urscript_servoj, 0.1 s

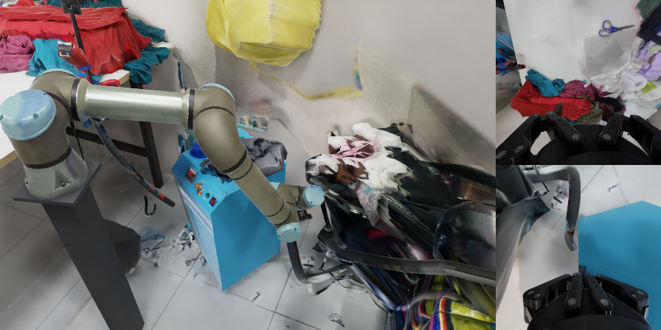R joints 11 8 50 -135 -53 -112, 421 -866 -462, 55 31 -78, -50 87 0, 0. L joints 72 -126 111 -103 -83 -14, 374 323 426, 48 -2 -88, 3 100 -1, 87. Camera -635 -864 652, 75 11 -65, 13 -99 -1
servoj([0.1948, 0.1483, 0.8712, -2.3524, -0.9334, -1.9562]) # right
rq_move(254) # right
servoj([1.2592, -2.2077, 1.9395, -1.8002, -1.4499, -0.2456]) # left
rq_move(1) # left

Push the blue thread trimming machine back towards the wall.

servoj([0.2066, 0.1440, 0.8622, -2.3389, -0.9305, -1.9565]) # right
rq_move(255) # right
